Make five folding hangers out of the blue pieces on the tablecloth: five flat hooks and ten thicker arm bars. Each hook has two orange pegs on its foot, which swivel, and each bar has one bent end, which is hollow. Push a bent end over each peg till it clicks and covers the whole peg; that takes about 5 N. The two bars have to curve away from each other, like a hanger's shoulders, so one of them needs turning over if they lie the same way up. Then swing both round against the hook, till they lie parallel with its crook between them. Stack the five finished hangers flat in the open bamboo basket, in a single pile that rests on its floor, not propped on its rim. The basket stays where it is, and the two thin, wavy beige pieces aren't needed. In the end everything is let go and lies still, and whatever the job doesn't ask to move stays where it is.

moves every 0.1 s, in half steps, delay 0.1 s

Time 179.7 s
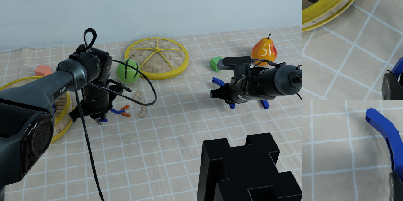C545 R556652409497577564599495511011 L468647380499598520572487568008

R418422413497472477490 L562448434501472454492
R406424392496466471490 L539474469502484474492
R401424377496460469490 L519486493502494488493
R401426373496458469490 L512490498503496494493
R403426373498458473490 L510490499
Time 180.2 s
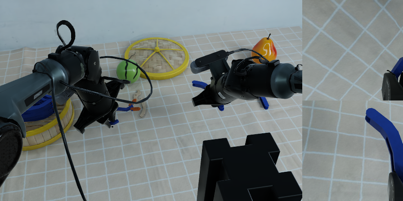C545 R538637387499579561590475535011 L475642372515597521560475576008

R405426375497458475490 L510488499
R416430395499464482490 L519490497499498494493
R427436415500470486490 L527492494497498490493
R451454445499480494490 L531492492497496490493
R470468467500488498490 L531492494498496488493
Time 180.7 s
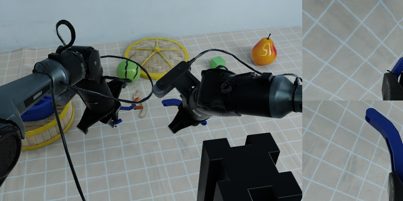C545 R521626366497581559573462556011 L478641372519596521557472578008

R484478488 L521494497499498492493
R488482496 L512494500
R488484498501498506490 L506494501
R488484500501498506490 L504496501
R488484500501498506490 L504496503
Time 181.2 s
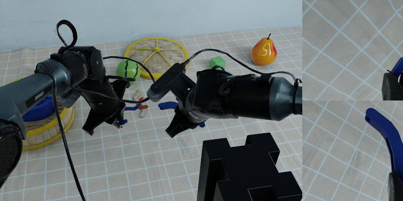C545 R521625365497581558572461558011 L480641371522596520555471578008

R490486499 L502496502
R494492499 L502496500
R498496500
hold
hold
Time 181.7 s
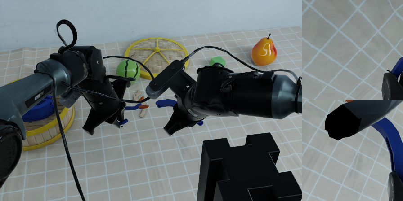C545 R520623365495581559572462558011 L481640371522595520555471578008

hold
L506498503
L512498504504502501492
L516496504
L517498507506504501492
L511498506
L505500507
L499500506
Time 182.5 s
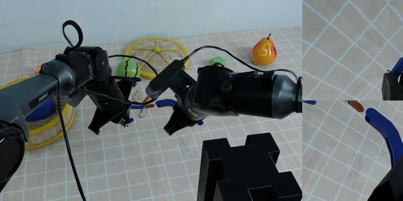C545 R520623365495581559572462558011 L484640371523595522556468576008

L497500506
L497500504
L497502504
L497502504
hold
hold
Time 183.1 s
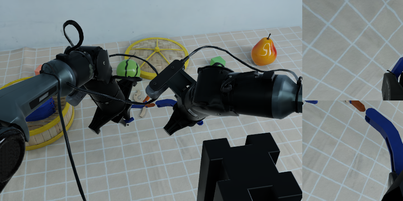C545 R520623365495581559572462558011 L484639372523595523556468576008

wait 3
L503504496
L505504493498502500492
L509502493496502497492
L511502492497500495492
L511502492497500493492
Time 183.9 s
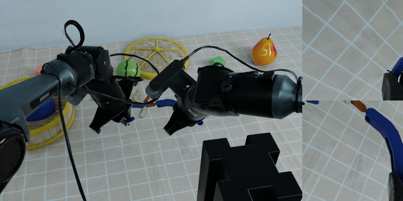C545 R520623365495581559572462558011 L485639372523595523557468576008

L516502490495498493492
L514502490495500493492
L513502492497500493492
L513500492497500493492
L513502492497500495492
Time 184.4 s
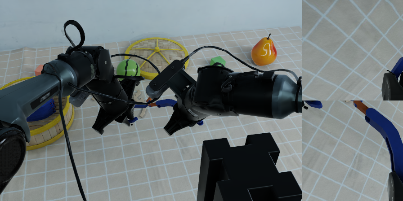C545 R520623364495581559572462558011 L487639371526594523555467577008

L514500490497500495492
L516500490497500493492
L518500490495500493492
L520498491495500491492
R492504503498502500490 L516500490497500493492
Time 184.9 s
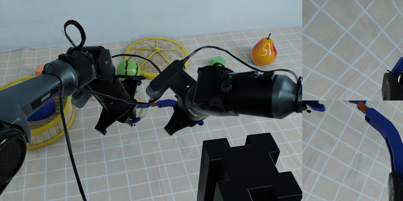C545 R520623364496581558572462558011 L489639371528593522553466577008

R485508504494504497490 L511500492
R478508501494504497490 L515498492
R474508498494500501490 L524494489499504494492
R468508495495498503490 L532490486499506492492
R463508493495494505490 L538484485501510492492
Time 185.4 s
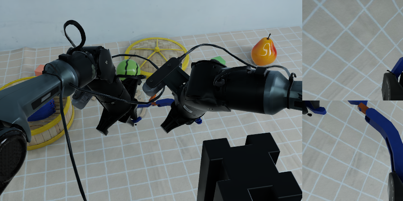C545 R519623365500583556573462556011 L489639371529593522551466579008

R459508492495494505490 L543482484501510490492
R457508492497492508490 L547480484501510490492
R457508492497490508490 L547480484501510490492
R459510492499490508490 L545480484501510490492
R458508494499490508490 L545480484501510490492
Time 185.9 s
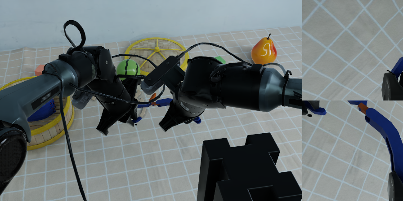C545 R519622365501583555574462556011 L489639371529593522551466579008

R458510494499490508490 L545480484501510490492
R472506496499492506490 L530490486501508494492
R486504500499496504490 L516498490499506496493
R494502501500498502490 L505502491498504498493
R502500502500500500490 L495508493498502500493
L495508493
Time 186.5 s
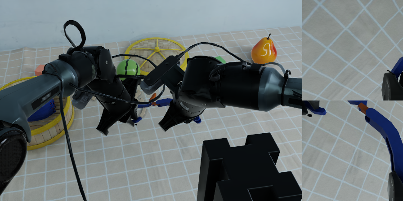C545 R519622365502584555574462556011 L489639371529593522551466579008

R502502500 L495506493
R498502500 L499506492
R494504499 L505504491
R490504499 L507502491
R488504500499498504490 L509500491496504497493
R490504501 L507500491
R490504501 L507500491
R490504501 L507500491
R490504501 L507500491
R490504501 L507500491
R490504501 L507500491
R492504501 L507500491
R492502501 L509500493
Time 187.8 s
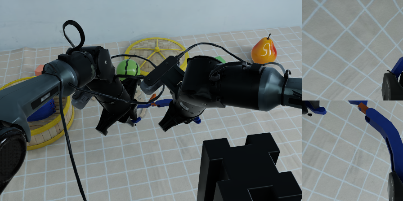C545 R519623365501584555574462556011 L488639371529593521552466578008

R494502501 L509500493
R494502501 L509500493
R494502501 L509498495
R494502501 L509498495
R494502501 L509498495
R504500499501500504490 L494500501503502505493
R515498496503502508490 L483502506505502509493
R523496495502502512490 L473502508506504513493
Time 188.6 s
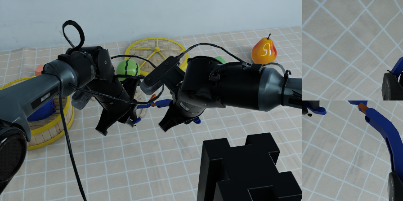C545 R519623364499584555574464557011 L488639370529593521553466578008

R531492492502504512490 L464504513508504517493
R529488496503504508490 L466502513506500515493
R523486497501506506490 L468502514505498511493
R520484499502508502490 L466504513503494508493
R521484497502508502490 L466504511503494507493
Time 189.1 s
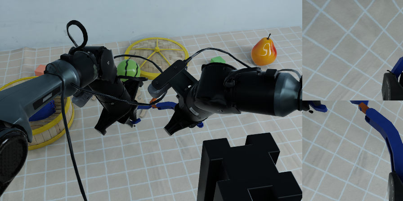C545 R520624364494583555574467558011 L488639370526594521557467575008

R521484497502508500490 L468504512503494507493
R518484499500508500490 L468506512503494507493
R518488499500508500490 L470508510501494506493
R518490499500508498490 L472510510501494506493
R516492500500506500490 L475512508499494506493
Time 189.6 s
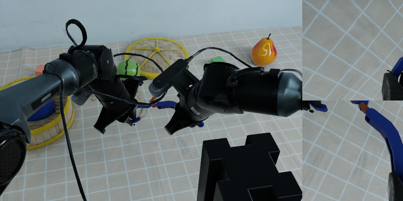C545 R520623363492583556575468558011 L488638370526594523558466574008

R514494500500506500490 L477514509499492504493
R512496500 L475514508499492504493
R510498501 L473516508497492506493
R508500501 L471518508497492506493
R508500501 L471518506497492506493
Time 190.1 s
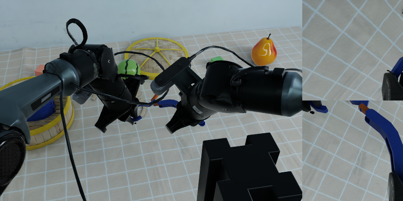C545 R521622363493583556576469556011 L489637371527593524559465573008

R508500501 L471520506497492506493
R506502501 L469520506497492506493
R506502501 L469518506495492505493
R492504503499500496490 L484514502496492501493
R479506503499498494490 L500510498495492495493
R465508503499494494490 L515504492493494491493
R451512501499490494490 L532500488494496485493
R447516501499488494490 L538496485494496485493
R443520500499486496490 L545494482494498485493
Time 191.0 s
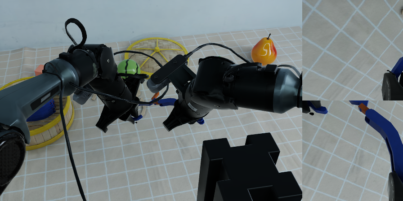C545 R520621363498583555577466554011 L489637371528593524555464575008

R447522501498484498490 L545494482494502487493
R449522501500482500490 L541492484496504487493
R450522499500482502490 L538492485497506490493
R450522499499480504490 L538490485499506492493
R461518503500484502490 L524498487499504496493
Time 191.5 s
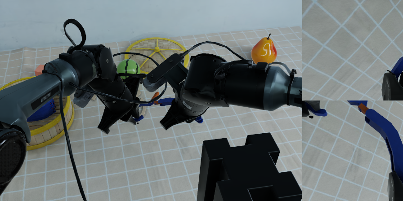C545 R520621364501584555577464553011 L490637371530593523552464577008

R475516504500488498490 L507506491496502497493
R487510506500492498490 L497510493496500499493
R495508507501496496490 L489514494496500501493
R495508507 L488512496
R493508505 L488514496
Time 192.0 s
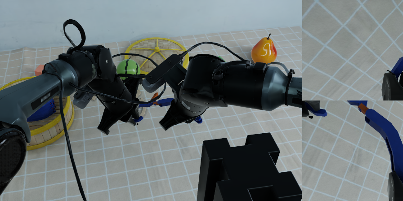C545 R520621364502584554576464554011 L490638371530593522552465578008

R491510505500494498490 L493512495
R487510504500494498490 L497510493
R485512504500492498490 L499508494
R483512504500492498490 L503506492
R483512504500492498490 L503506492
R483512504500492498490 L503506492
R485512504500492498490 L503506494
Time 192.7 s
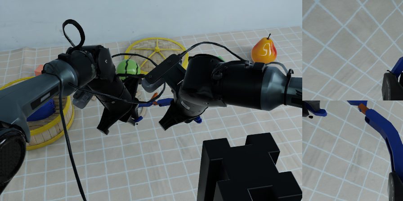C545 R520622364502584554576463554011 L489638371530593522552465578008

R485512504500492498490 L503506494
R486510502500492500490 L503504494
R488506502502494500490 L505500497
R490504503502494500490 L505498497
R492502503 L505498497
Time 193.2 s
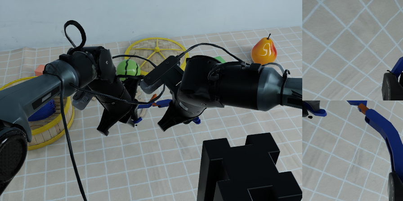C545 R519623364502584554575463555011 L489639371529593521551466579008

R493502503 L507498497
R494502501 L507498497
R494502501 L507498497
R494502501 L507498497
R504500499503498505490 L494500501504504503493
R513498496505498509490 L483502506505506509493
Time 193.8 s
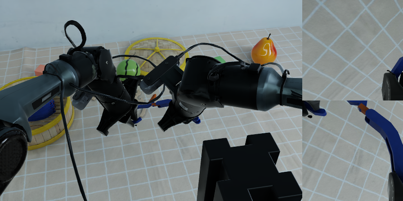C545 R519623364502584554574463555011 L489639370528593521551466579008

R523496495505500511490 L472502510506506511493
R531490494506502511490 L464502513506504515493
R529486494505504507490 L464502513505500511493
R525484497503506505490 L466502513503496508493
R520484499502508502490 L472502512503496505493
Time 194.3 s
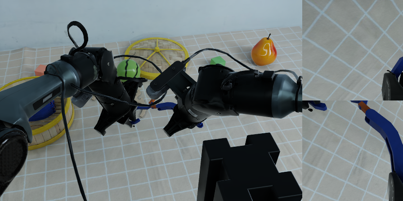C545 R520624363495583556574465558011 L488639371525594522557467575008

R518484499502508500490 L472502512501494504493
R520484499502508500490 L472502510501494504493
R520484499502508500490 L472502510501494504493
R518486501502506500490 L479504507499494504493
R514492500 L483504506
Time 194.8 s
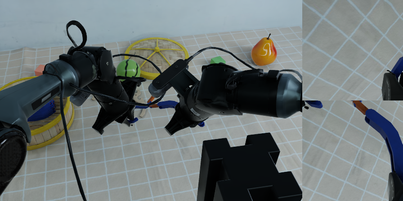C545 R521622364494581558576466556011 L485639371523594523558467575008

R510504499 L492504503
R508510497497502495490
R507510497
R504508499
R502508498
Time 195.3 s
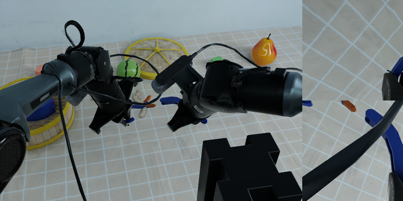C545 R522621364495581558576466555011 L484640372522595523557468576008

R502508498
R500506498
R500506498
R500506498
R500504498
R500504498
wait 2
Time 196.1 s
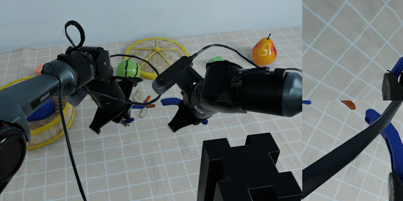C545 R522622363495582557576466555011 L484640371522595523557468576008

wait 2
L508494499500502498493
R498500502502498498490 L512492498501502496493
R498502502 L519488497501502494493
R497502504 L525486496499504492493
R497500504502496498490 L521486495501502492493
R497498504 L519488497501504494493
R497496504 L514490498
R497496504 L512490498
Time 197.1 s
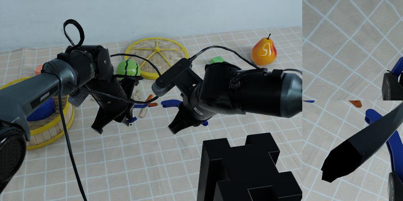C545 R523623363496582557575465556011 L486639371525594522555467577008

R497496504 L510490497
R497496504 L510492497
R497496504 L510492497
L508492497
L506492499
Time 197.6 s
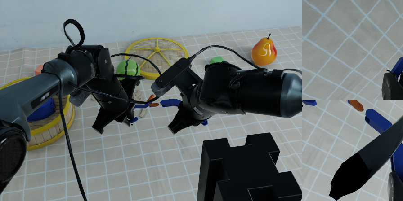C545 R522622364495582558575465556011 L487639371526594522556467576008

L504494501
L502494500
L500496500
hold
hold
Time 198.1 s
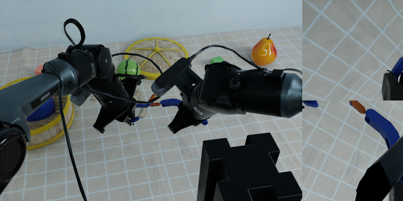C545 R522622364495582558575464556011 L487638371526594522556466575008

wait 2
L498502502
L496506501500496502493
L500504502
L504504501498496498493
L506504499
L506502501
L508502501
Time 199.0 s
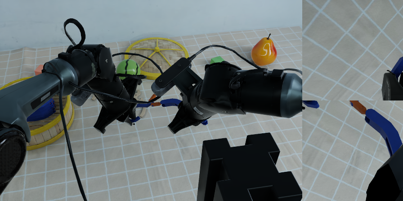C545 R522622364495582558575464556011 L488638371527594522556466576008

L510502501500498498493
L508504501
L508504501498498498493
L508502501
L510502501499498496493
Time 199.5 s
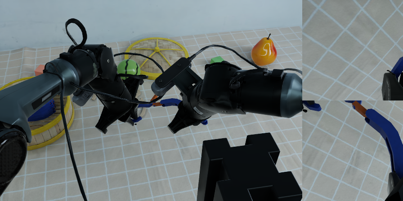C545 R522622364495581558575464556011 L489638370528594522556466576008

L512502500
L514504500499498496493
L516504500499498496493
L516504500499500496493
R492502497501504496490 L512504502
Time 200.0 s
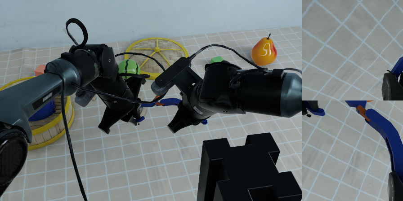C545 R522622364495581558575464556011 L491637370530593521555465576008

R484502496501508494490 L510504501
R480502495501508494490 L516502500501500496493
R477504495 L523498497501502494493
R474504496500500500490 L531492496501504492493
R472504496 L537490493503506492493
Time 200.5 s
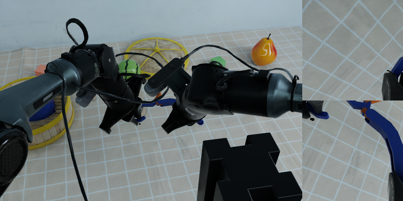C545 R520622364501581558575461553011 L491637370530593521554465577008

R469504493 L540488492503506492493
R467506493500494502490 L544486492503508492493
R469504493499494504490 L542486492503508492493
R473502494501494504490 L535488493503506492493
R473504494501492506490 L535488493503506492493
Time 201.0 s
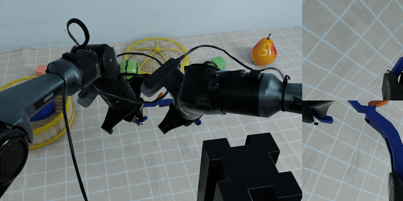C545 R519622364503581558575460552011 L492637370531593521554464576008

R471504494501492506490 L535488493503506494493
R484502496501496504490 L518496499503504496493
R498498498500500500490 L504504501500502500493
R506498499500502500490 L493510503500500502493
R516496500500504498490 L483514506499498504493
R514496500 L483514506
R512496498 L483514506
R508498497 L485512504
R504498499 L490512503
R502500498 L492510503
R498500498 L496508501500500502493
L496508501
L494508501
L494510501
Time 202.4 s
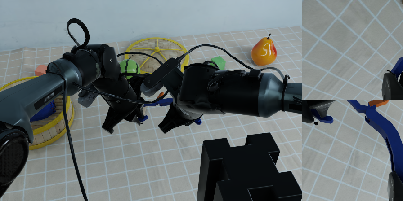C545 R520622364504581558575459552011 L493637370532592522554464576008

L494510501
L494510501
L494510501
L494508501
L494508501
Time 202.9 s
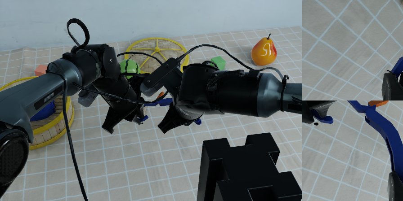C545 R520622364504581558575459551011 L493637370532592522554463576008

L494508499
L494508501
L496506501
L496506499
L496504499
L496504499
L496504499
L496504499
L498504500
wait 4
R500498500500498502521
R498500500500498502521 L500502498
R498500500500498500516
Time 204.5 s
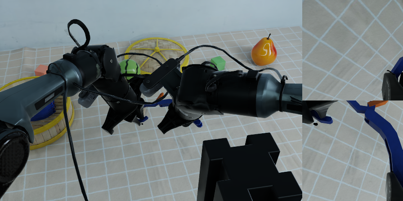C545 R520622364505581558576459551029 L492639370531593521554465576008

L502492502
R499488490 L501488504
R501476482 L501490504
R503466478 L502490502
R507460477498500500500 L504490503
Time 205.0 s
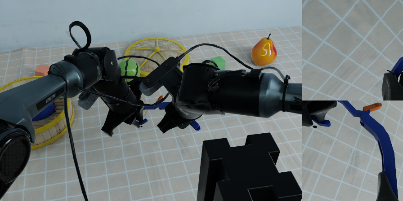C545 R519620363504581559575459551031 L492639370531593520554465576008

R523474497492502503500 L502488502
R538488518487504504500 L500488502502502498493
R562502545483508508500 L497476495507514495493
R581506566480510511500 L496464487509526491493
R597514585481512519500 L494440475520546485493
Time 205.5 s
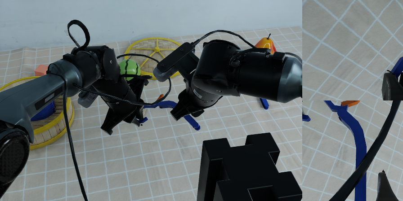C545 R530616368505585553579464550031 L492636370533592522558462572008

R605520596482514526500 L489426462529562480493
R609536601488516529500 L487406452546576476493
R611548601492518529500 L485390447560584474493
R607568600498522530500 L488382446578584477493
R603582602500526528500 L488380446590580477493
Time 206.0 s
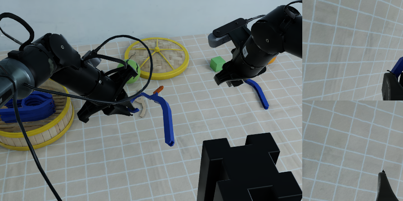C545 R555621390496588547590483540031 L489616362559576527574436519008

R599594599506528527500 L490382446602570482493
R597598599510532526500 L489384448607562485493
R590596590513532522500 L489388450612548492493
R583592583514532518500 L488390454616540496493
R567576566512528512500 L490400458609528500493
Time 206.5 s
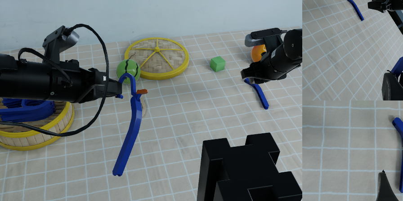C545 R575640409494585553598495518031 L485592353578543544562447442008

R553564554513524510500 L491408462601520502493
R533544535509516507500 L494430471579510501493
R523530524505512507500 L495446477561506501493
R513520510501508504500 L498466486536504499493
R505512505501506504500 L499480490520502499493
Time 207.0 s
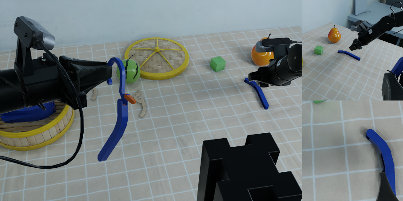C545 R583649416497582558599496509031 L483578348582520554557490418008

R501508504501506504500 L501490492508502497493
R501506504501504504500 L501494492
R502508502 L501496494
R502508502 L503496494499502494493
R502506502 L503496494499502494493
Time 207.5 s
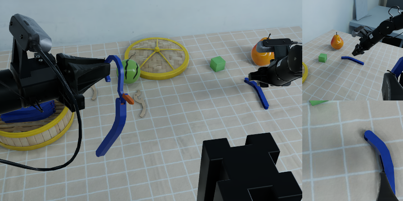C545 R583649417497581559600498508031 L483577348581518555557493418008

R500506500 L503496494499502494493
R500504498 L503498496
hold
hold
hold
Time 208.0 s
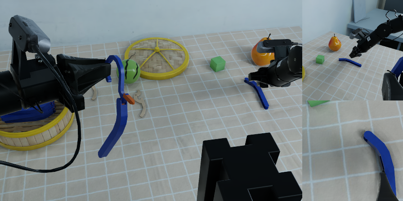C545 R583649417497581559600499507031 L484577347582516554556491418008

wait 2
R499512504
R501524508
R500546512
R500560514
R500552512
